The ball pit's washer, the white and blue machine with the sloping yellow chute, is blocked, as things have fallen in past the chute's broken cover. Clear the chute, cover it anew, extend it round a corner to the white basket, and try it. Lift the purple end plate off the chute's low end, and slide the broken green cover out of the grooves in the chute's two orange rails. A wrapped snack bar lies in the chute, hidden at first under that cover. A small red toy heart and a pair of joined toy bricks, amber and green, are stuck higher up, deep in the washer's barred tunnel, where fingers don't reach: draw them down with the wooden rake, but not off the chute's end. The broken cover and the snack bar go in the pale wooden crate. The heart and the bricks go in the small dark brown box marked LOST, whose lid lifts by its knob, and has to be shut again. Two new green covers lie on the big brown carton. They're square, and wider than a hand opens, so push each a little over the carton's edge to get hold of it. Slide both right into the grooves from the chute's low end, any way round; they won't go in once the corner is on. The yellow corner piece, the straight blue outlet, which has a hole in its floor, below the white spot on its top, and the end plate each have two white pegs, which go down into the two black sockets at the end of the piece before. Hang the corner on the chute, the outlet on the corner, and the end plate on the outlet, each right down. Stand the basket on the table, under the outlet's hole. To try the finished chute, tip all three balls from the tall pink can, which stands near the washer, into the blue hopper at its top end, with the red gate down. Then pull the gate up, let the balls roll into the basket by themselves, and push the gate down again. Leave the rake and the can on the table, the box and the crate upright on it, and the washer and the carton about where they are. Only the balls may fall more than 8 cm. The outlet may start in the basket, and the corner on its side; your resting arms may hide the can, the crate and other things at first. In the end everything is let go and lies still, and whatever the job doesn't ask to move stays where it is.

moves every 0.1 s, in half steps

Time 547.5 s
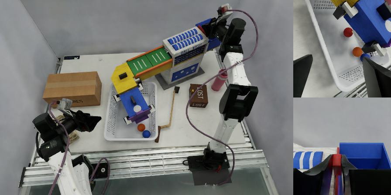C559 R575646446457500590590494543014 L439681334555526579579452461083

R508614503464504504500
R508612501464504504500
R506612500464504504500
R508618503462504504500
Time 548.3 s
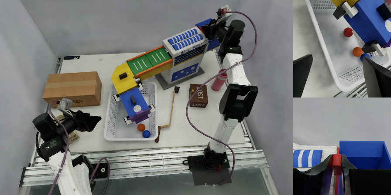C559 R575647446457499590590493543014 L439681334555526579579452461083

R506624502458504505500
R508624503458504505500
R508624503458504505500
R506624502458504505500
R506624502458504505500
R506624502458504505500
R508624503458504505500
R506606502464504504526
R504586502470502504526
R502562500478502503522
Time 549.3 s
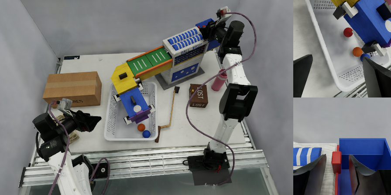C559 R575649446457500590590494543038 L439681334555526579579452461083

R502530500488502501500
R500520498492500501500
R500514498494500502500
R500520498490500501500
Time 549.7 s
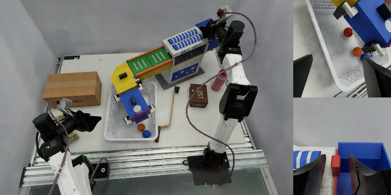C559 R575647446457497590590491543039 L439681334555526579579452461083

R500528496486500501500
R507522480484500503500
R514510467486500501500
R517496449488500501500
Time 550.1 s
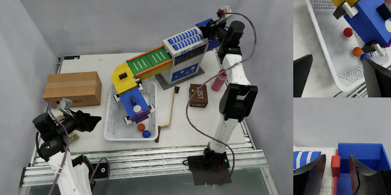C559 R576647446457496590590491543039 L439681334555526579579452461083

R526476436490500501500
R533462416492504501500
R534462404492506501500
R526484413490506503500
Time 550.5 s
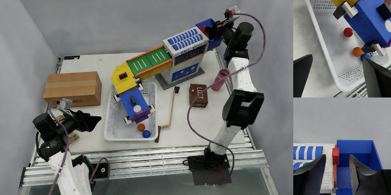C559 R580639435460494591591489540039 L439681334555526579579452461083

R503496416492516507540
R485506419491528509540
R482522437487528511533
R484510437493534512506
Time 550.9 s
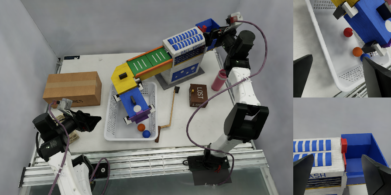C559 R577636424467490594594490532081 L439681334555526579579452461083

R496508444497538512500
R505528446493540514500
R511530453491536513500
R514528461491532511500
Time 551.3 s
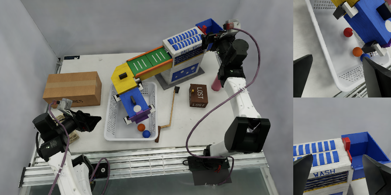C559 R575634416480485597598493519082 L439681334555526579579452461083

R518532467489528511500
R518536473487524509500
R513538477487520509500
R511540483486514507500
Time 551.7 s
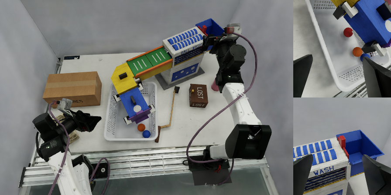C559 R576634411492481598600496508082 L439681334555526579579452461083

R509540485486512505500
R507540482486512505500
R505542480486512505500
R503542482486510505500
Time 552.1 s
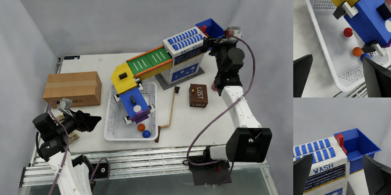C559 R577634409496480598600498503082 L439681334555526579579452461083

R505538488484508505500
R506538494484506503500
R504542498482504503500
R502542498482502503500
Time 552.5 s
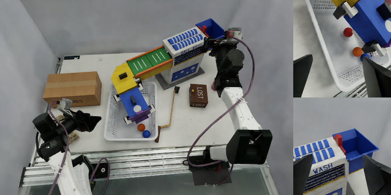C559 R577633408499479598600499501082 L439681334555526579579452461083

R500542498482502501500
R500542498482502501500
R500542498482502501500
R500544498482502501500
R500544498482500501500
R500544498482500501500
R500544498482500501500
R500542498482500501500
R500544498480500501500
R500544498480500501500
R500542498480500501500
R500544498480500501500
R500544498480500501500
R500544498480500501500
R500544498480500501500
R500544498480500501500
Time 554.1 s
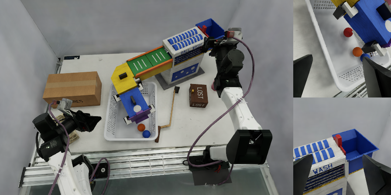C559 R577633408499478598600499501082 L439681334555526579579452461083

R500544498480500501500
R500542500482500501500
R500538502484500501500
R500534502486500501500
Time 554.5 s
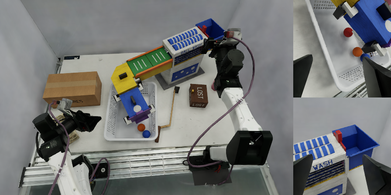C559 R577635408499482598600499501082 L439681334555526579579452461083

R500528502490500501500
R500524502490500501500
R500522502492500499500
R500520502492500499500
